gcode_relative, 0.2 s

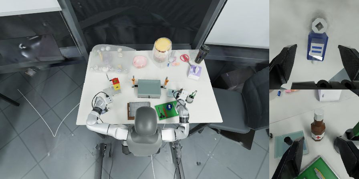R 366 -313 111, 82 -32 -47, -36 -93 0, 51. L 241 315 61, 9 -4 -99, -83 -56 -6, 66. Camera -173 44 1160, 47 3 -88, 5 -100 -1

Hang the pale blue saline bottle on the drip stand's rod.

T1 G91 G1 X0.0 Y0.0 Z0.0 A0.0 B0.0 C0.0 S51.4
T2 G91 G1 X-3.1 Y3.6 Z-2.3 A0.7 B2.5 C-1.9 S65.0
